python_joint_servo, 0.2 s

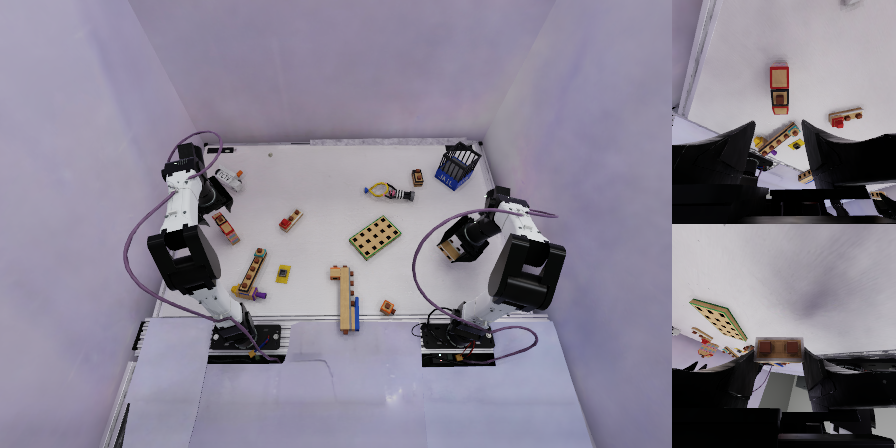R joints -18 89 58 -59 -20 31, 241 -308 78, 11 31 -94, -74 -61 -29, 63. L joints 16 100 90 -64 -7 -24, 336 411 149, 23 20 -95, 66 -75 0, 70. Camera -178 27 953, 51 1 -86, 0 -100 -2
right.servo_j([-0.321, 1.559, 1.017, -1.024, -0.349, 0.535])
right.gripper.move(0.063)
left.servo_j([0.280, 1.743, 1.569, -1.124, -0.126, -0.425])
left.gripper.move(0.070)

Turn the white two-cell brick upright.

right.servo_j([-0.232, 1.595, 1.043, -0.864, -0.420, 0.412])
right.gripper.move(0.022)
left.gripper.move(0.071)
